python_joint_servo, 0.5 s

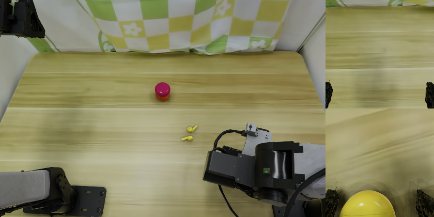R joints 77 83 37 -47 27 92, 116 -145 16, 43 -15 -89, -26 -96 4, 79. L joints 12 77 98 -84 6 11, 278 355 298, 46 0 -89, -1 -100 0, 94. Camera -32 43 560, 49 5 -87, 5 -100 -3
right.servo_j([1.351, 1.442, 0.643, -0.825, 0.470, 1.612])
right.gripper.move(0.079)
left.servo_j([0.213, 1.352, 1.718, -1.460, 0.106, 0.190])
left.gripper.move(0.094)

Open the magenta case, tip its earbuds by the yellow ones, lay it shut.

right.servo_j([1.235, 1.323, 0.856, -0.891, 0.433, 1.178])
right.gripper.move(0.080)
